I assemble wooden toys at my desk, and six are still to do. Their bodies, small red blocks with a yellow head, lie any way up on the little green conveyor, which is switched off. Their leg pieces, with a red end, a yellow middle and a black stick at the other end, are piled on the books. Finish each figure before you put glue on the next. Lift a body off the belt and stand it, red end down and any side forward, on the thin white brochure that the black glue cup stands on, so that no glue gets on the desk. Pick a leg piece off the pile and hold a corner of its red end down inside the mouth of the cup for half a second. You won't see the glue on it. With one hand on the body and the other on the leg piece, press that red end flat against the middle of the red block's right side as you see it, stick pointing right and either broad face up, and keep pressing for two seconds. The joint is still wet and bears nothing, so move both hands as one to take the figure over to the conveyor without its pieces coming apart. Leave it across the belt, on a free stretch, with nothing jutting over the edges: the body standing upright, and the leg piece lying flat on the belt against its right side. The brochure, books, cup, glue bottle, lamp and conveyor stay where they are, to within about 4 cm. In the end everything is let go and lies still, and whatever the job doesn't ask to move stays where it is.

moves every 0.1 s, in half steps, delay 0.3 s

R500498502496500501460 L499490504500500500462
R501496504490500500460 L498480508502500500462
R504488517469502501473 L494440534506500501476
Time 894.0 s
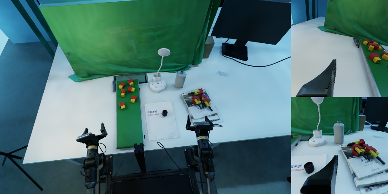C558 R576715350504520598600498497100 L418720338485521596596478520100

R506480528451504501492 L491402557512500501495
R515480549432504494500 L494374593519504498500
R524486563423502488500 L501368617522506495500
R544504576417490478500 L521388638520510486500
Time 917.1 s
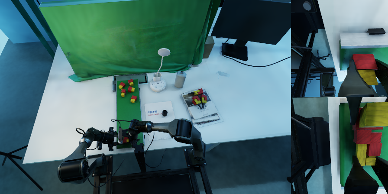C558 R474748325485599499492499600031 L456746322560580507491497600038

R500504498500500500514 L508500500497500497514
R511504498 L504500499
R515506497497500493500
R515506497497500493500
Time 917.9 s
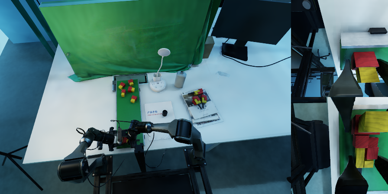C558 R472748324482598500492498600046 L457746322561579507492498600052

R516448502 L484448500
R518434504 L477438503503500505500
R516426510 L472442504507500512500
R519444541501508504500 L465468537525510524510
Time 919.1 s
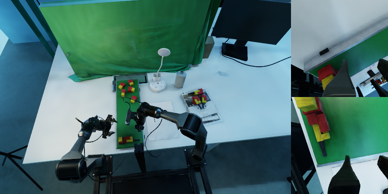C558 R487737349484599501515502599057 L445738346536589528530460587062

R631480607499540506500 L554468671593588577500
R640480595501540506500 L588468650593588576500
R646478586501540506500 L612466635592590573500
R653478573501540506500 L621470605584580563500
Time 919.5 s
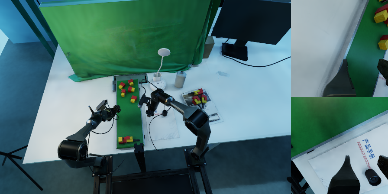C558 R507735370483599503538504592057 L447738373521581554579453539062

R657478564503540507500 L618472582576570553500
R663478549503540507500 L583474550554546533500
R666478537503542505500 L550472532537528519500
R668478521505542505500 L524472520523512507500
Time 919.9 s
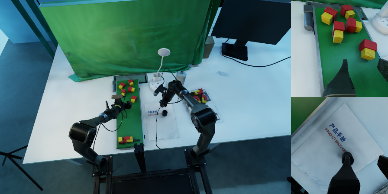C558 R532733385481598506560506580057 L464739392526562574597483481062

R670476512505542505500 L512472517516506504500
R669476497505542505500 L507472514514504501500
R668476486507542506500 L505472514513504499500
R645478477507536506500 L505474514513502499500
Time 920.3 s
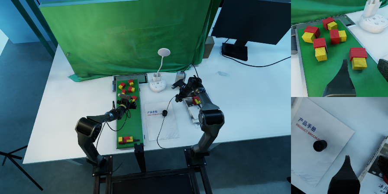C558 R560730391481597512578508562057 L472739396531555577593498464062

R622482471507532504500 L503474513513502499500
R575486479506518501500 L502478511511500498500
R538488486504510501500 L503484507506500499500
R514490495 L501490504
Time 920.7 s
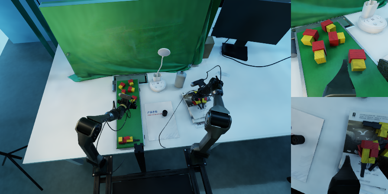C558 R590727389482596520592509539057 L472738396532553579593499463062

R500492498 L500494502
R500492498
R500492498
R500494498
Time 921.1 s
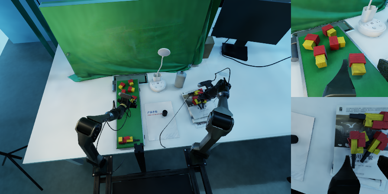C558 R594727387482596521593509535057 L473736397532551580593500462062

hold
hold
hold
hold
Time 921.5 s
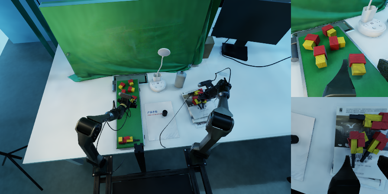C558 R594726387482596522593509535057 L473736397532551580593500462062

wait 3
R502504499498498501491 L501508502500500500493
R502510499498498501491 L504514507500500500493
R502526500498498501495 L510534519500500500495
R499540504 L514554528
R496562507497500503500 L516562528
R497576514 L516558526
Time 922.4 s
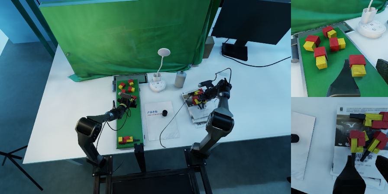C558 R594726387482596522593510536049 L473736398532550581593500463056

R496572516500500500500 L510538519
R496564516 L506524510
R498540516 L503514505
R499524514 L501512502
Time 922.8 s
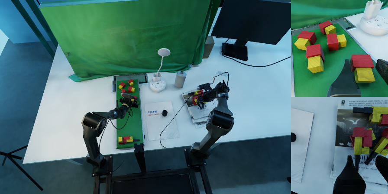C558 R594735386480596519593512536049 L475744402532550580593501463055

R500514510 L502512500498502500493
R498510508 L500512500498502500493
R499510506 L500508500
R498508508 L498506501
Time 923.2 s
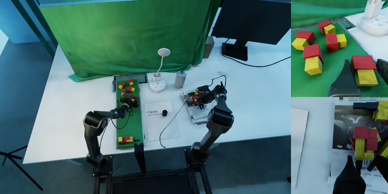C558 R593740387480596520593512535049 L475745403532550581593501462053

R499508506 L500502500
R499504504
R500502502498500500492
R500500500498500500492
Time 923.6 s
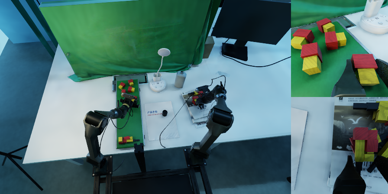C558 R593741387480596520593512536049 L475746403533550580592500462049

hold
hold
hold
hold
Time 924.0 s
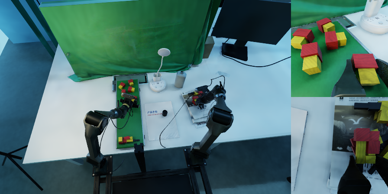C558 R593742388480596519592512536042 L475746403533550580592500462049

L500500500500500500460
L500500500500500500460
L500500500500500500464
L500500500500500500464
L500500500500500500464
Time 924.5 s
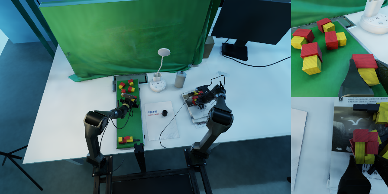C558 R593742388480596520593512536042 L475746403533550580592500462038

R500500500500500502460
R500500500500500502460
R500500500500500500470
R498500500500500500470
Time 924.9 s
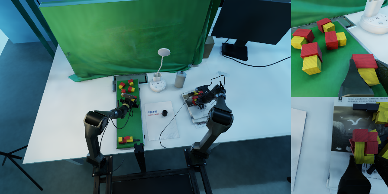C558 R593742388481596520593511536037 L475746403533550580592500462038

R498500500500500500470
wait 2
L500472500
L500444500499498498490
R498472500 L512432491486490480490
R498446500500498500490 L525430481472480461490
R482428500504478491490 L547458460447466436490
